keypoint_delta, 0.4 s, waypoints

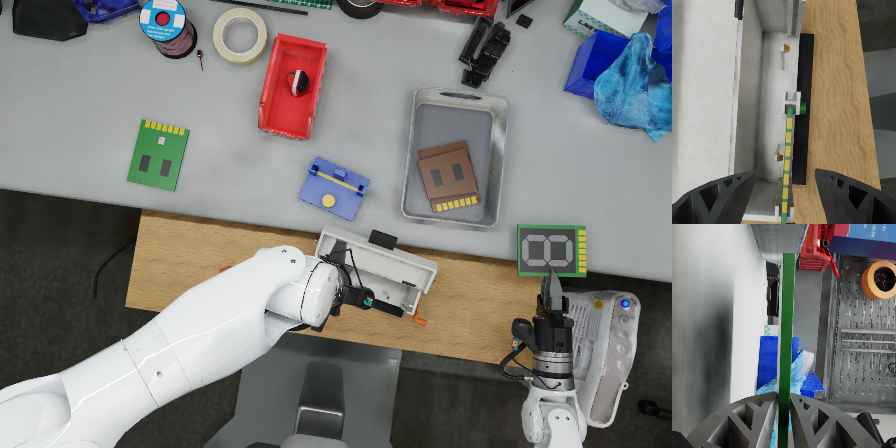R 419 963 -40, 2 -2 100, -4 -100 -2, 4. L 8 899 -64, 22 97 -5, -28 1 -96, 29. Camera 1004, 0 100 6, 100 0 0

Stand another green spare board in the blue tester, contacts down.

R486428487407486486393499478 L447411516591460484582461495
